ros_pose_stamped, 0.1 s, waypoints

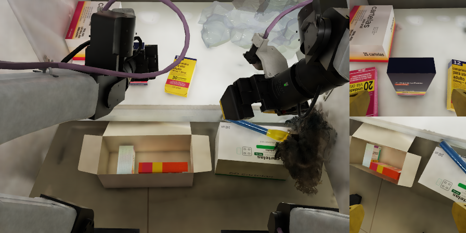R 229 -126 280, 24 42 -88, 34 -88 -33, 88. L 368 117 285, 86 3 -51, 4 -100 0, 82. Camera -89 3 711, 57 2 -82, 2 -100 -1
right_pose: {position: {x: 0.2286, y: -0.1261, z: 0.2801}, orientation: {x: -0.957, y: -0.149, z: -0.154, w: 0.197}}
right_gripper: {position: 0.0884}
left_pose: {position: {x: 0.3679, y: 0.1173, z: 0.2848}, orientation: {x: -0.868, y: -0.016, z: -0.497, w: 0.008}}
left_gripper: {position: 0.0816}

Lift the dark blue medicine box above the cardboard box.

right_pose: {position: {x: 0.2284, y: -0.1258, z: 0.2800}, orientation: {x: -0.958, y: -0.146, z: -0.155, w: 0.194}}
right_gripper: {position: 0.0882}
left_pose: {position: {x: 0.3717, y: 0.1167, z: 0.2833}, orientation: {x: -0.868, y: -0.015, z: -0.496, w: 0.005}}
left_gripper: {position: 0.0823}
